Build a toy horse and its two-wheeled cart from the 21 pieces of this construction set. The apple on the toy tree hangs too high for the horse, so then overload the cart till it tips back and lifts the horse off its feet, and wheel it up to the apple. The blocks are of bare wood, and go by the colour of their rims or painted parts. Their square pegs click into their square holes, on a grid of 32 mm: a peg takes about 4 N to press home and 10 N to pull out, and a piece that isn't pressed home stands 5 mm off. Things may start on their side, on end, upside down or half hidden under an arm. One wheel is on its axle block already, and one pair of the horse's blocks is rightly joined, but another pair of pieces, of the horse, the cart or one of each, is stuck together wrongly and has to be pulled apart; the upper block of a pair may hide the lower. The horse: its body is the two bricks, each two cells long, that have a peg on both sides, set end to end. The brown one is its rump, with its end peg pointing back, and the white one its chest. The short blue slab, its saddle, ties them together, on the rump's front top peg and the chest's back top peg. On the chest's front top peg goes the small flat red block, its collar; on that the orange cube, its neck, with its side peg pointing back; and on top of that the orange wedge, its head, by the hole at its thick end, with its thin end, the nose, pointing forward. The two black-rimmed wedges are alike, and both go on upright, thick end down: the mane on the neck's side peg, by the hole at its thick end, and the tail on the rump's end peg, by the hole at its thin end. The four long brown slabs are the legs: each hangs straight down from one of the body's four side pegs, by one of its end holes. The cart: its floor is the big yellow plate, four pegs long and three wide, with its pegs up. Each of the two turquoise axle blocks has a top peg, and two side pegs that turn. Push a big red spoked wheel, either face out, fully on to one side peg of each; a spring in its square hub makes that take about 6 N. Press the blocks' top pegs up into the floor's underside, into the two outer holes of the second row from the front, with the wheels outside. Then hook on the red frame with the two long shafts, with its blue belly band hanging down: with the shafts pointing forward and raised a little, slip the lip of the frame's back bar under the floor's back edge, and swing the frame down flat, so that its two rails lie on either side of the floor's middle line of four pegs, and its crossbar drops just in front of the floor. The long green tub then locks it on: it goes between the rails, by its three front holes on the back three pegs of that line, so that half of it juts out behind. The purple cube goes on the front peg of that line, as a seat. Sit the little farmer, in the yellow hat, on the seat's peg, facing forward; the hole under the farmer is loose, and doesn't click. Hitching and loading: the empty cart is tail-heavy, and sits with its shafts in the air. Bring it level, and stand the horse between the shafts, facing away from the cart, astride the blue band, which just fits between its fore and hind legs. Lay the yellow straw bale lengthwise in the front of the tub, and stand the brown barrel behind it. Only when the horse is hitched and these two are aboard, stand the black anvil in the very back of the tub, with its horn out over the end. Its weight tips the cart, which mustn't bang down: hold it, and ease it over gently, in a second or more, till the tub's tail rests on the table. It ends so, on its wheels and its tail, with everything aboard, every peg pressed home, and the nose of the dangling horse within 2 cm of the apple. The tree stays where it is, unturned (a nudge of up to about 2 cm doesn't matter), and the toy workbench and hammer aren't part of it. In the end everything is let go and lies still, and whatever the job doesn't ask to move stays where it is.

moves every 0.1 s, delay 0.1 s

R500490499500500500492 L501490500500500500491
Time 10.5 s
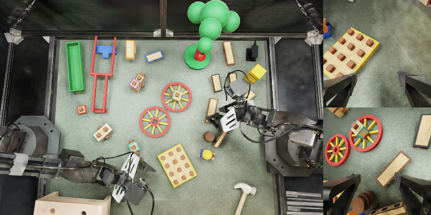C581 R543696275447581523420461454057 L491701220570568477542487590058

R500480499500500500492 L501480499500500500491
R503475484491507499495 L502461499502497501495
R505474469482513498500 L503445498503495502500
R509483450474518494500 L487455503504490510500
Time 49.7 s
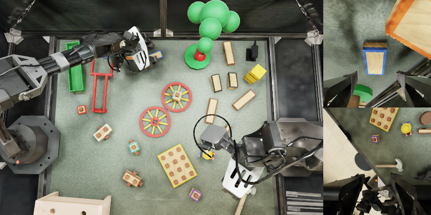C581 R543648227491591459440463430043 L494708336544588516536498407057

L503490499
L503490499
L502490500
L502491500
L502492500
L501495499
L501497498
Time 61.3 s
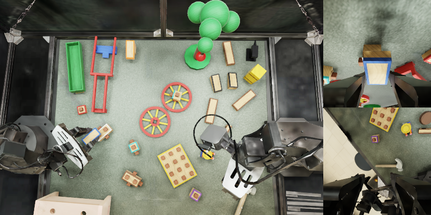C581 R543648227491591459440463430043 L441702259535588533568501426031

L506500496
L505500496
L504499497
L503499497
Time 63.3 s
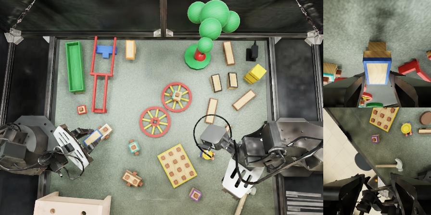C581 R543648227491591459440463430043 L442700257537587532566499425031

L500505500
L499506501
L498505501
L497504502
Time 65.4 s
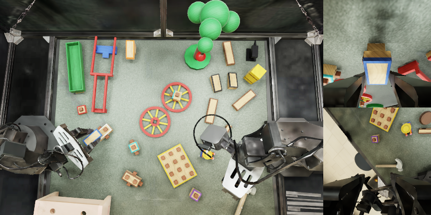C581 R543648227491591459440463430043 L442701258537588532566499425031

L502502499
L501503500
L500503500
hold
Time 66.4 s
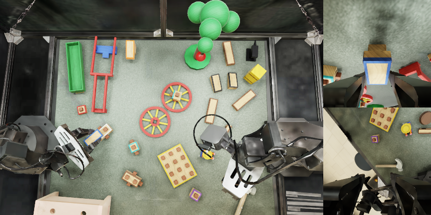C581 R543648227491591459440463430043 L442702258537588531566499425031

L500504500
L500504500
L499504501
L499504500
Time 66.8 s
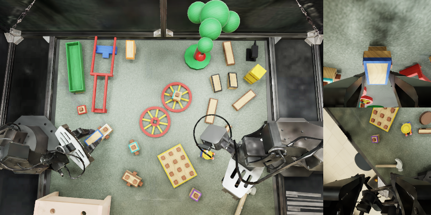C581 R543648227491591459440463430043 L442703258537588531566499425031

L500504500
L498505501
L496506501500499502490
L495505501
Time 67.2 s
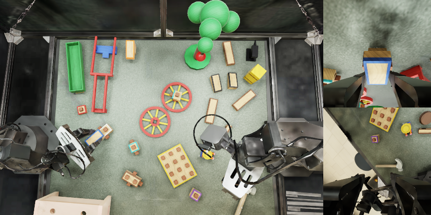C581 R543648227491591459440463430043 L442705258537587531566499425031

L494506500
L493507501500499503490
L493507501
L492507500
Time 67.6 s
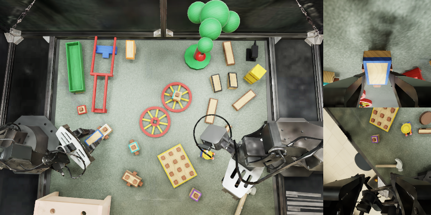C581 R543648227491591459440463430043 L442705258536588531566499425031

L500500500500500500490
hold
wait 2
L498501500500501501490
L497502500500502501490
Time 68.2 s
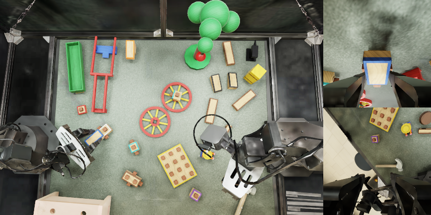C581 R543648227491591459440463430043 L442705258536588531566499425031

L497502500
L498502500
L498502501500498501490
L498502500500495501490
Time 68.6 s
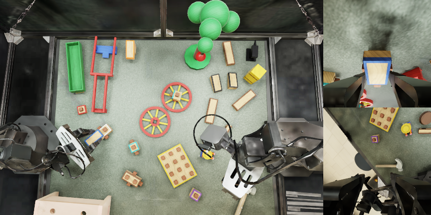C581 R543648227491591459440463430043 L442705258537588531565499424031

L498502500500496501490
L498502500
L497502500500500501490
L498502500499501501490
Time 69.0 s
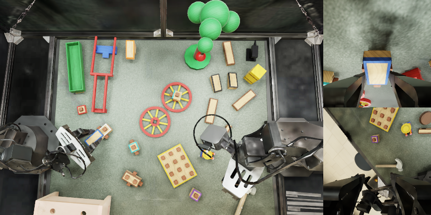C581 R543648227491591459440463430043 L442705258536588532567499426031

L498502500
L497502500
L498502500
L498502500
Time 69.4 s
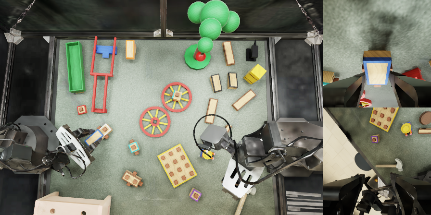C581 R543648227491591459440463430043 L442705258536588532567499425031

L498502500
L498502500
L498502500
L498502500
L498502500
L498494500
L498485500
L501474500499493499490
L508465498498487498490
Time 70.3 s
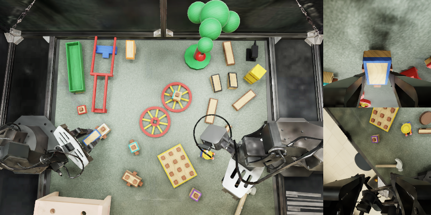C581 R543648227491591459440463430043 L440702258534588532569500427031

L516466493495474497490
L520471489493465498490
L521479485492459499490
L522482482493458499490
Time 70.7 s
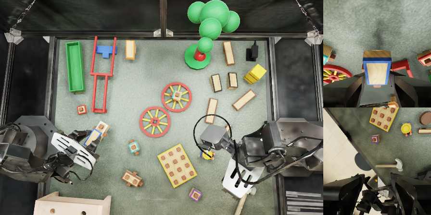C581 R543648227491591459440463430043 L444693257520590538592496460031

L521486478494458499490
L521489475495458499490
L520491471496458500490
L521491468497458500490
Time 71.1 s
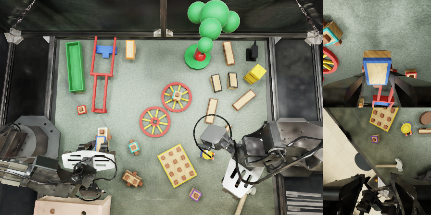C581 R543648227491591459440463430043 L450691250499592538599495515031

L520493465499458502490
L519495462500458503490
L518496458502458504490
L518498455503458505490
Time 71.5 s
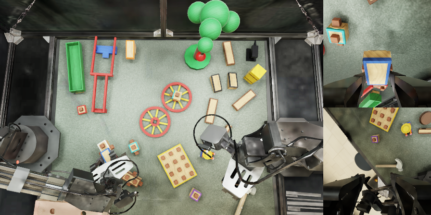C581 R543648227491591459440463430043 L454691239477591534581498559031

L515505459503466506490
L513512465502474505490
L509517477500487502490
L506520487499495499490
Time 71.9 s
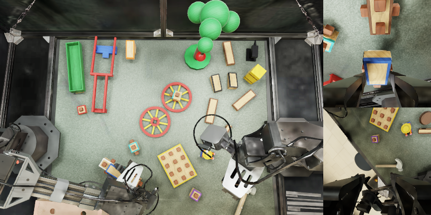C581 R543648227491591459440463430043 L458697227456586525549500587031

L506511492498499497490
L504501495
L502495496
L502493496
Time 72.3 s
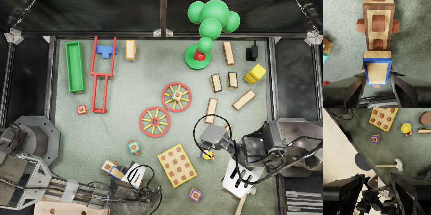C581 R543648227491591459440463430043 L459701226456587524548500588031

L501494497
L502494497
L502494498
L502495498
L502495498
L502495498
L501497498
L501498498
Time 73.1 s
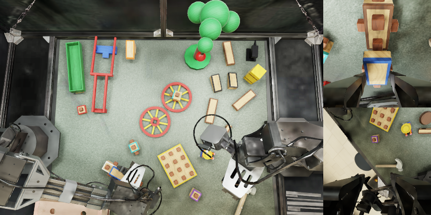C581 R543648227491591459440463430043 L459700225457588523548500588031

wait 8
L503501499501501501490
L505501498
L504502499
L502507500
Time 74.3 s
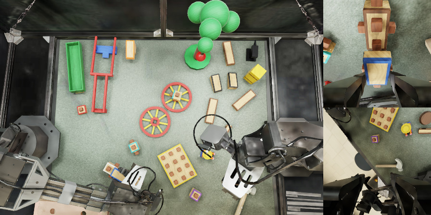C581 R543648227491591459440463430043 L461698224459588523548500588031

L501510501
L500511501
L499511501
L499509501
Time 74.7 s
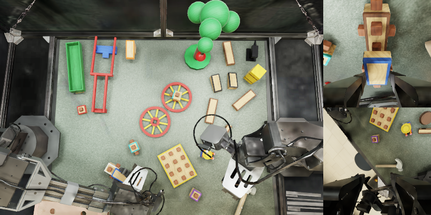C581 R543648227491591459440463430043 L462700224458588523548500587031

L498508501
L498507501
L498507501
L498506502
L498506501
L499505501
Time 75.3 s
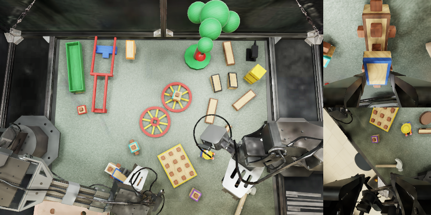C581 R543648227491591459440463430043 L462700224458588523548500587031

L499504501
hold
hold
hold
